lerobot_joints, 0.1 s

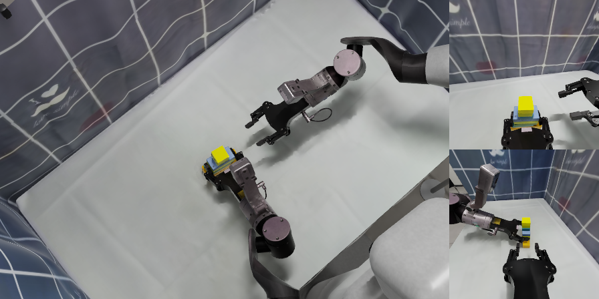R joints 65 49 -98 -81 59 -11 38, 445 -55 120, 15 90 -42, 99 -16 1, 42. L joints 6 9 36 -102 -18 23 32, 457 45 60, 89 -13 -43, -14 -99 1, 61. Camera 178 263 1477, 20 -17 -97, -65 -76 0
{"right_j1.pos": 64.6, "right_j2.pos": 49.3, "right_j3.pos": -97.7, "right_j4.pos": -80.8, "right_j5.pos": 59.1, "right_j6.pos": -11.0, "right_j7.pos": 37.9, "right_grip.pos": 60, "left_j1.pos": 6.1, "left_j2.pos": 9.5, "left_j3.pos": 36.2, "left_j4.pos": -101.8, "left_j5.pos": -17.5, "left_j6.pos": 23.1, "left_j7.pos": 32.0, "left_grip.pos": 86}

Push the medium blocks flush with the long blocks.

{"right_j1.pos": 64.6, "right_j2.pos": 49.3, "right_j3.pos": -97.7, "right_j4.pos": -80.8, "right_j5.pos": 59.1, "right_j6.pos": -11.0, "right_j7.pos": 37.9, "right_grip.pos": 60, "left_j1.pos": 6.0, "left_j2.pos": 9.9, "left_j3.pos": 35.6, "left_j4.pos": -102.0, "left_j5.pos": -17.8, "left_j6.pos": 23.2, "left_j7.pos": 31.5, "left_grip.pos": 85}
